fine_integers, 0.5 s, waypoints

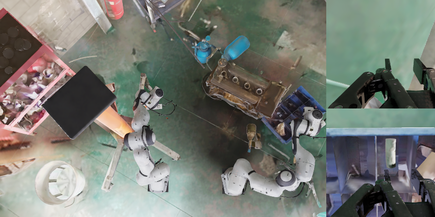R 411 -804 178, -1 0 -100, -65 76 1, 37. L 627 423 71, 6 45 -89, -19 88 43, 40. Camera 1 7 2567, 21 10 -97, 2 -99 -10
41126,-80381,17832,10844,-29390,-56,3727,62683,42323,7139,-2601,29479,6933,3958

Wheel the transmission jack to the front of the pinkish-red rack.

41114,-80379,17832,10828,-29404,-69,3703,62406,45517,6939,-2969,29538,7099,4039
